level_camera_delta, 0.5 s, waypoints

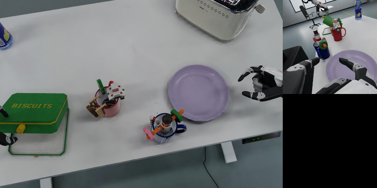R 281 777 335, -98 17 -12, -8 25 97, 39, tips -8 101 205, -9 163 210, -16 119 145, -37 124 145, -55 128 144. L -360 790 220, 36 93 -6, -43 22 88, 73, tips -16 99 185, -14 197 188, 1 134 131, 21 141 129, 39 150 128. Camera 948, 0 93 37, 100 0 0

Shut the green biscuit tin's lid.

R500500500500500500506t500500500i500500500m500500500 L497548452500499500497t500500500i500500500
